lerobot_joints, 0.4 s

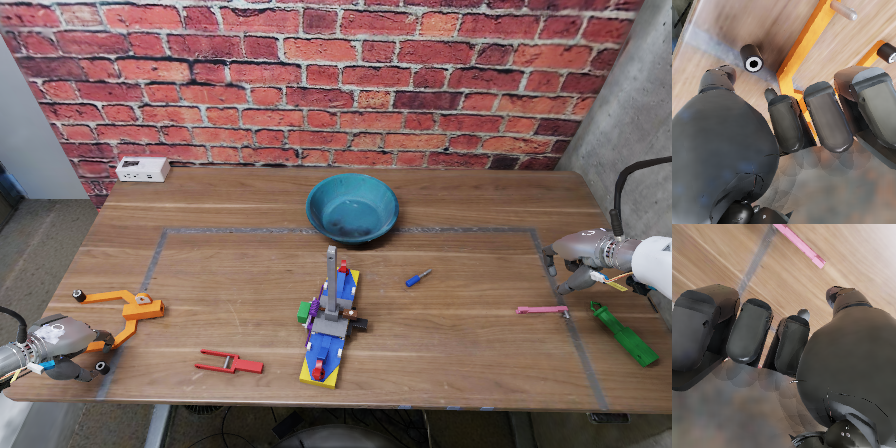R joints -69 -66 22 -110 -30 9 49, 506 -420 199, 0 1 -100, -100 7 0, 26, tips -19 -138 247, -16 -171 247, -3 -137 150, 18 -140 143, 34 -151 127. L joints 103 66 -33 -89 42 -34 4, 383 512 51, 2 0 -100, 100 -5 2, 39, tips -48 142 239, -47 188 238, -19 146 142, 0 150 131, 19 159 122. Camera 41 8 890, 66 1 -75, 2 -100 0
{"right_j1.pos": -68.9, "right_j2.pos": -65.9, "right_j3.pos": 21.8, "right_j4.pos": -110.3, "right_j5.pos": -29.7, "right_j6.pos": 9.4, "right_j7.pos": 49.3, "right_grip.pos": 27, "right_thumb_x.pos": -19.2, "right_thumb_y.pos": -138.2, "right_thumb_z.pos": 246.6, "right_index_x.pos": -16.3, "right_index_y.pos": -171.4, "right_index_z.pos": 246.7, "right_middle_x.pos": -3.3, "right_middle_y.pos": -137.1, "right_middle_z.pos": 150.1, "right_ring_x.pos": 18.2, "right_ring_y.pos": -140.3, "right_ring_z.pos": 142.8, "right_little_x.pos": 34.3, "right_little_y.pos": -151.4, "right_little_z.pos": 126.6, "left_j1.pos": 102.8, "left_j2.pos": 65.9, "left_j3.pos": -33.3, "left_j4.pos": -88.5, "left_j5.pos": 41.9, "left_j6.pos": -33.9, "left_j7.pos": 4.3, "left_grip.pos": 41, "left_thumb_x.pos": -47.8, "left_thumb_y.pos": 141.7, "left_thumb_z.pos": 238.6, "left_index_x.pos": -46.6, "left_index_y.pos": 188.3, "left_index_z.pos": 238.1, "left_middle_x.pos": -19.1, "left_middle_y.pos": 145.8, "left_middle_z.pos": 141.9, "left_ring_x.pos": 0.0, "left_ring_y.pos": 150.1, "left_ring_z.pos": 131.3, "left_little_x.pos": 18.9, "left_little_y.pos": 158.8, "left_little_z.pos": 122.1}

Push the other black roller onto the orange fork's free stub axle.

{"right_j1.pos": -68.9, "right_j2.pos": -65.9, "right_j3.pos": 21.8, "right_j4.pos": -110.3, "right_j5.pos": -29.7, "right_j6.pos": 9.4, "right_j7.pos": 49.3, "right_grip.pos": 30, "right_thumb_x.pos": -18.8, "right_thumb_y.pos": -139.0, "right_thumb_z.pos": 246.3, "right_index_x.pos": -16.1, "right_index_y.pos": -170.6, "right_index_z.pos": 246.3, "right_middle_x.pos": -3.4, "right_middle_y.pos": -137.2, "right_middle_z.pos": 150.0, "right_ring_x.pos": 18.2, "right_ring_y.pos": -140.3, "right_ring_z.pos": 142.8, "right_little_x.pos": 34.2, "right_little_y.pos": -151.5, "right_little_z.pos": 126.6, "left_j1.pos": 99.2, "left_j2.pos": 67.6, "left_j3.pos": -27.7, "left_j4.pos": -83.9, "left_j5.pos": 43.7, "left_j6.pos": -34.3, "left_j7.pos": 8.4, "left_grip.pos": 44, "left_thumb_x.pos": -47.8, "left_thumb_y.pos": 141.9, "left_thumb_z.pos": 238.6, "left_index_x.pos": -46.5, "left_index_y.pos": 188.0, "left_index_z.pos": 238.0, "left_middle_x.pos": -19.1, "left_middle_y.pos": 145.8, "left_middle_z.pos": 141.9, "left_ring_x.pos": 0.0, "left_ring_y.pos": 150.1, "left_ring_z.pos": 131.3, "left_little_x.pos": 18.9, "left_little_y.pos": 158.8, "left_little_z.pos": 122.1}
